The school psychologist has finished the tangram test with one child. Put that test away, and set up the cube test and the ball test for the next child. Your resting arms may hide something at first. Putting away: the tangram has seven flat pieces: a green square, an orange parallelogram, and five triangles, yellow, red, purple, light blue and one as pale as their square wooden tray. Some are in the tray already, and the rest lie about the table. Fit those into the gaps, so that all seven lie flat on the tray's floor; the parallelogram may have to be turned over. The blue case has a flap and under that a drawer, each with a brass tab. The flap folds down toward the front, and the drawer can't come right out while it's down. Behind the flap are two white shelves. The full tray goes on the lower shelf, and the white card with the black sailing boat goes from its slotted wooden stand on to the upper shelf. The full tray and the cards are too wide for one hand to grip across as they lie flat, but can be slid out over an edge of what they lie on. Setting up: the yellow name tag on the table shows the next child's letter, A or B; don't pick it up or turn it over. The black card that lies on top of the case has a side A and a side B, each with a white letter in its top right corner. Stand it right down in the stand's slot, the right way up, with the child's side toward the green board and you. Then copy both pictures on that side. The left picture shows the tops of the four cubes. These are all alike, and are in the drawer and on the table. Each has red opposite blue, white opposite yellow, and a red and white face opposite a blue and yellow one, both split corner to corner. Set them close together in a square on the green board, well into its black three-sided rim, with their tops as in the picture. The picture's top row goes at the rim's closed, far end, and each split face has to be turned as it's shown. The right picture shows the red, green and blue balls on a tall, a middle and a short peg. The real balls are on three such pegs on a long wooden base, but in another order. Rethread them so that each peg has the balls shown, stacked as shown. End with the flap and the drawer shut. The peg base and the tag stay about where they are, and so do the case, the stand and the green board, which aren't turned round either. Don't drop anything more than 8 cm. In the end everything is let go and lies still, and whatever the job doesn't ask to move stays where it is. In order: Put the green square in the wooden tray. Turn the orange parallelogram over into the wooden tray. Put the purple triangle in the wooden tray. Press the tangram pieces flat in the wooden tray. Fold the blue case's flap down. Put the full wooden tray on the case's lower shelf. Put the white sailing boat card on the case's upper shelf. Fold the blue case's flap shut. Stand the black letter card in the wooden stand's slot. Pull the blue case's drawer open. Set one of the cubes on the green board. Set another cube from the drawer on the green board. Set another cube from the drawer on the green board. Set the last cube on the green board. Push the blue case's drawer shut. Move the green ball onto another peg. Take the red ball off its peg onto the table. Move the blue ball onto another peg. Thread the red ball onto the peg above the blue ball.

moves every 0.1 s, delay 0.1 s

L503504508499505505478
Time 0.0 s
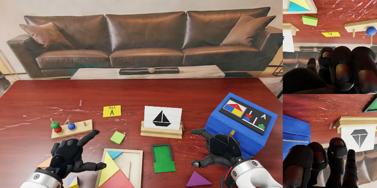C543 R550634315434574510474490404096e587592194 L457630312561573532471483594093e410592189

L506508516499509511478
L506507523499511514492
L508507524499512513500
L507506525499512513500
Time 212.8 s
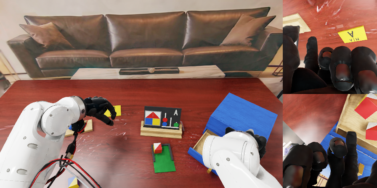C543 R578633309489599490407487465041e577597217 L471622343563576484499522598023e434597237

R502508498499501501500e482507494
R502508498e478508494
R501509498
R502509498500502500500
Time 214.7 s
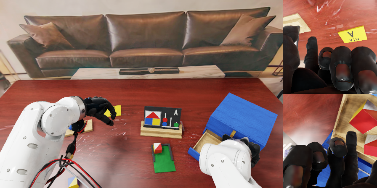C543 R579644310489599490407486466041e567601214 L471622343563576484499522598023e434597237

R501508500
R500507500
R500507500
R500506501
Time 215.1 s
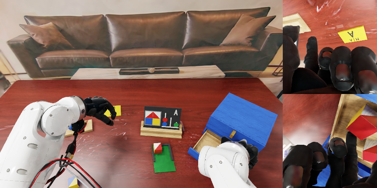C543 R579647309489599490407486466041e566601214 L471622343563576484499522598023e434597237

R499503500
hold
hold
hold
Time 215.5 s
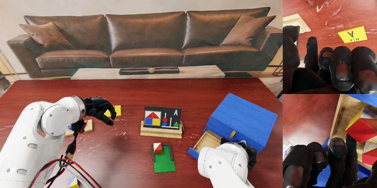C543 R579648309489599489407486466041e566601214 L471622343563576484499522598023e434597237

R499499501500500500467
R500499501500500500467
R500500501500500500482
R500500500500500500482
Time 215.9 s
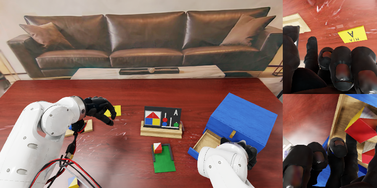C543 R579648309489599489407486467031e566601214 L471622343563576484499522598023e434597236

R500500500500500500482
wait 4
L502499485501501501527
L503499470502501502527
L503502462502501502513
L502504474
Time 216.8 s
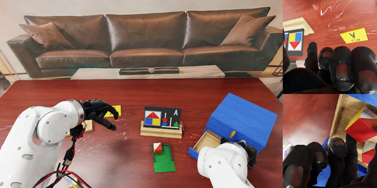C543 R579648309489599489407486467031e566601214 L472621336562577485499520598048e433599230

R500493500 L504503474501501502500
R500487499 L507500468502501503500
R500484500 L509501464502501503500
R501476499 L512501472506503506500
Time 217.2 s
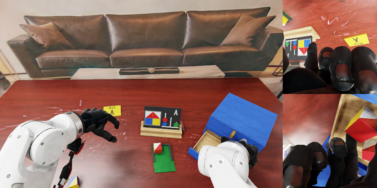C543 R579645309489599489407485467031e566601214 L474621325559579487500517599049e432602220

R501467499 L515500479511505510500
R502475501e491502500 L512500487508504506500
R499475503500499499490e487502503 L511501489505503504500
R495470502498498500490 L511500492507503507500
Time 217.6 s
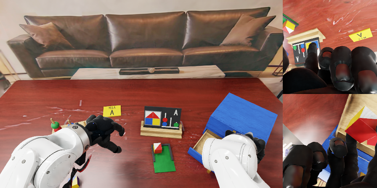C543 R579635309490599488407486466031e566601215 L478621318550586494503506600049e432602210

R495462505499497500490 L516498490509504508500
R498475504 L511500492505502504500
R493479507498494498490e482501509 L514500491506503506500
R486477509494489496490e477501515 L518498491511505510500
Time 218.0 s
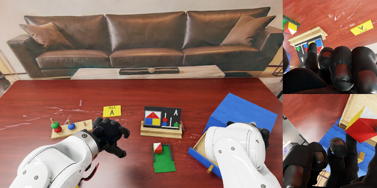C543 R577624310491598485408486462031e564601219 L483621316542591501506496600049e431602207

R480477515494486497490 L525497489513507511500
R480482515492485496490 L524499490513506511500
R478486515491485495490e483496521 L524499491513506511500
R478487516491485495490e478496520 L524499492512506511500
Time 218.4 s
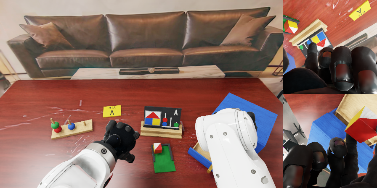C543 R569616315501596473417486446031e558600226 L491619313526595517515478596049e429602204

R476490516491485496490 L524499494512506511500
R479490515491485496490 L524499495513506511500
R478492515491484496490 L524498495513506512500
R478492516491484495490e480493516 L524499495513506512500
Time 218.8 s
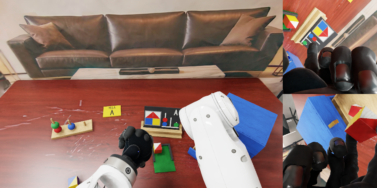C543 R560613320515591462430482431031e552598234 L500618311512593534527464589049e428602205

R478492515491484495490e475492515 L524498496513506511500
R477493515491485497490 L523499495512506511500
R479493515491485496490 L523499497513506512500
R478492515491485495490 L524498498513506512500
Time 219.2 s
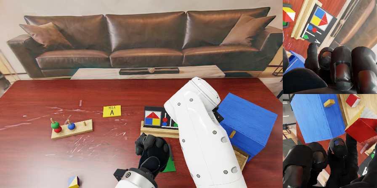C543 R551610326531584455446476419031e545594240 L508617310499586551541454578049e429602208

R478493515491485495490e483488516 L524498500513506511500
R478493515491484495490e481487515 L524497502513506511500
R477496515491484496490 L524498504513505512500
R478497515491485496490 L524497505514505511500
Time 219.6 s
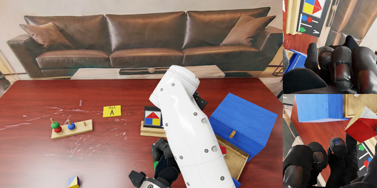C543 R542607332547575453464468412031e539589247 L517616310490573567556448565049e431602213

R478498515491485495490 L522498508513506511500
R478498515491484495490 L519499510513506512500
R482503513492486496490 L515497522510504508500
R486506510493489496490 L513498530505502504500e509494533
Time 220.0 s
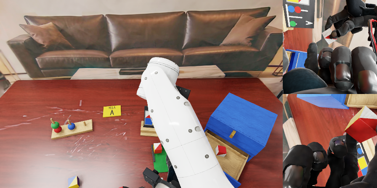C543 R533607338563565457483458411031e537584254 L526616315485557581570448549049e435601222

R489507507494491497490e507491512 L509496532504501503500e508493533
R492512505497494498490e511494509 L507495528504501503500
R500515505499497497490 L504497523
R499517503498498498490 L503497519502500501500
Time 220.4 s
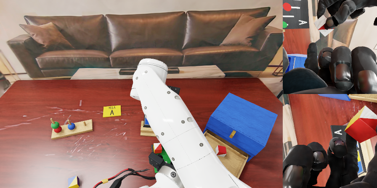C543 R529611341568561460490453412031e538581257 L528616325484553583572448547049e437600230

R499513502 L502497516
R499510501499499499490 L502498512
R500508501e509498504 L502498510e500495512
R500507501e510498505 L502498509501501500500e499495512
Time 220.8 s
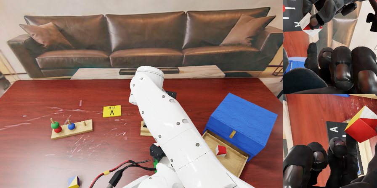C543 R528616341570560460491452413031e539581258 L529615330484552584572448547049e439599234

R503505502 L501498509
R500506502500499499490 L499500508
R500506501 L500500507
R501504501 L501498506
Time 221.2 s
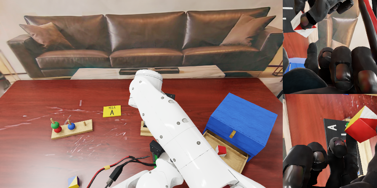C543 R527619342570559460492452413031e541580259 L529615333484551584573448545049e440597237

R501503500 L501499503
L501499502
hold
hold
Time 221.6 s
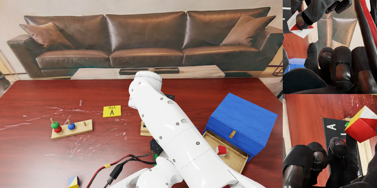C543 R527620342571559461492452413031e541580259 L530615334484551584573448545049e440597238

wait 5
L499503506501500500500
L499506511501501499500
L498507513501501498500
L499504509
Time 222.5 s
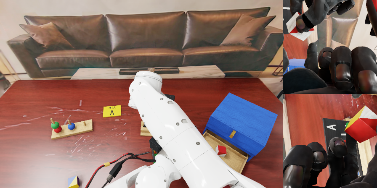C543 R528620342571559460491452413031e541580259 L530616337486551585572447544049e441597239

L499503507
L499503506
L498503507
L499504507
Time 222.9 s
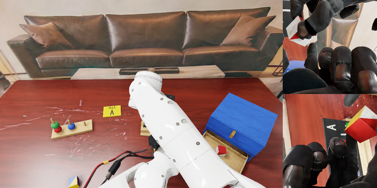C543 R528620342571559460491452413031e541580259 L529618340486550585572446543049e442596240

L499504506
L499503505
L499501503
hold
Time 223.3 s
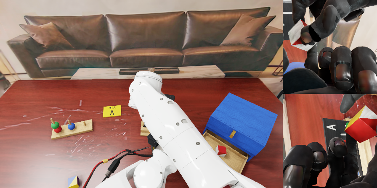C543 R528620342571559460491452413031e541580259 L529619342486550585572446544049e443595241

hold
hold
L500500500500500500460
L500500500500500500460
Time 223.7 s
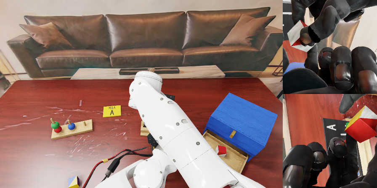C543 R528620342571559460491452413031e541580259 L529619342486550585572446544038e443595241

L500500500500500500484
L500500500500500500486
L500500500500500500486
L500500500500500500486
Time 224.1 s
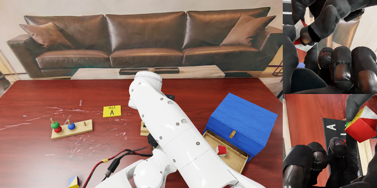C543 R528620342571559460491452413030e541580259 L529619342486550585572446544026e443595241

hold
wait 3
R500500500499499500521
R500500500499499500521
R500500501500500500513
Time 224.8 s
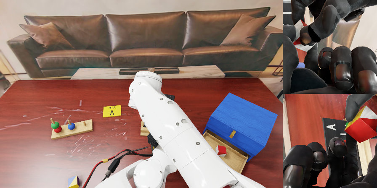C543 R528620342571558461492451413037e541580259 L529619342486550585572446543026e443595241

hold
hold
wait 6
R490491506
R479482512
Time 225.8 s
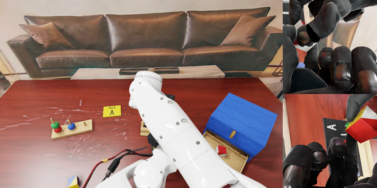C543 R527620342571558460492451413044e540579260 L529619342486550585572446543026e443595241

R478479513
R491477516501500502500
R502474520500500504500
R505469523501500505500e507474519
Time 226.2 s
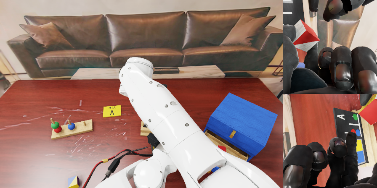C543 R521611348570560461493451413044e536572265 L529619342486550585572446543026e443595241

R503480514501501503500e508483513
R511481510502501504500
R515480508502500509500
R519482505504500515500 L504503498
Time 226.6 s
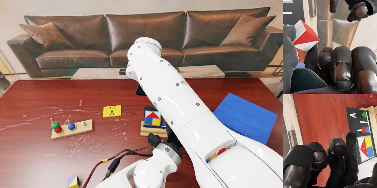C543 R523603353565566462498452413044e540566269 L529619342486550585572446543026e443595241

R518490498504500518500 L508507495
R521497492504500518500e535522488 L507509493495496497490
R522497491504500518500e539520487 L503510491490493494490
R525498490504500517500 L501509491488491492490
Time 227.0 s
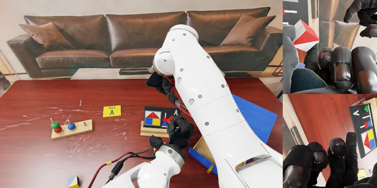C543 R530598353546582466511457410044e551573266 L530622341484554582569446549026e446596240

R522499490504500518500 L500509491488491492490
R522500488504500518500 L501509491487491492490
R523501487504500518500e539513478 L501508491487490492490
R524502486503500518500e543511477 L501507491487490491490
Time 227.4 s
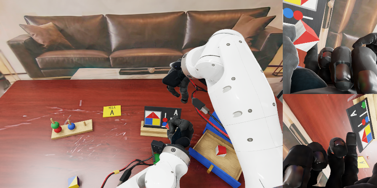C543 R537597348523593472523467408044e562580259 L528626338480570569555450567026e450597236

R527503486503500516500 L501508491487491491490
R523503486503500518500 L500508491488490492490
R523504485503500518500e532508471 L500508492488490492490
R528504482503505511500e534506467 L502508492488492492490
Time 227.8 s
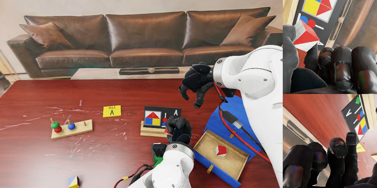C543 R545597343497597477532479408044e576584249 L527629335480583552538458582026e456597233

R534505479502510503500 L501507493489492493490
R525504481502509501500 L501505494492494494490
R525505480502510500500 L501505495493495495490
R528505478502511499500e515506466 L499506494492494495490
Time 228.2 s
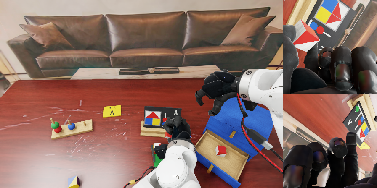C543 R556599336488597481522484404044e585587237 L527631333483591538525466591026e461597232

R529506477502512498500e515505464 L500506494491493494490e505497504
R528508475502512498500 L501506494491493494490e504497506
R525510473502511499500 L500503497493494496490
R526511473501511499500 L500503497492494495490
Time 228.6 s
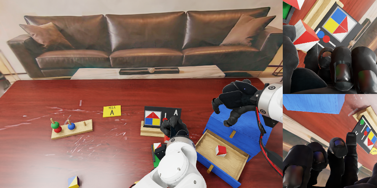C543 R567601327487598487506487401044e589590224 L526634331487596525513477596026e463596233

R516508483500507499500 L500502498495496496490
R511512482500505499500 L500502498495496497490
R511517477501504500500 L500505496493495495490e500497507
R512522473500505500500 L500505496492494495490e499497509
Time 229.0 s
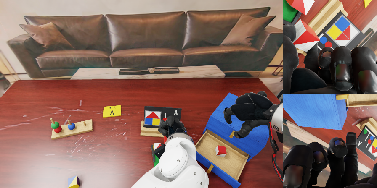C543 R574605320487599489496489401044e589592212 L526636330492599515505486599026e465595233

R508514483500503500500 L498501500497497498490
R503512486 L499501500497498498490
R502512487500501499500 L500502498496497498490
R502514486 L500502498496497498490
